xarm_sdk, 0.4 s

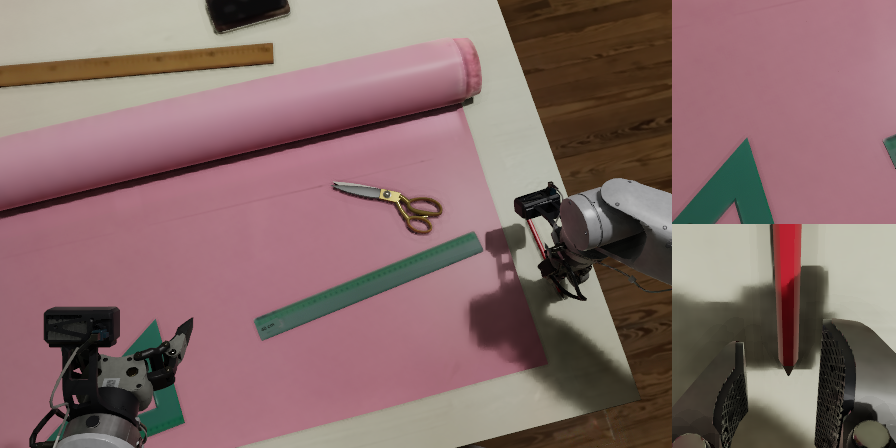R 384 -285 29, -13 -1 -99, 3 -100 0, 25. L 456 343 327, 81 -21 -55, -27 -96 -3, 121. Camera 284 147 1100, 27 -9 -96, -30 -95 0
right.set_servo_cartesian([383.7, -285.3, 29.4, 179.9, 7.6, 1.4])
right.set_gripper_position(175)
left.set_servo_cartesian([455.8, 342.6, 326.8, -177.2, -56.6, -18.1])
left.set_gripper_position(850)

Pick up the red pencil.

right.set_servo_cartesian([378.5, -285.1, 13.9, 179.9, 8.2, 1.3])
right.set_gripper_position(169)
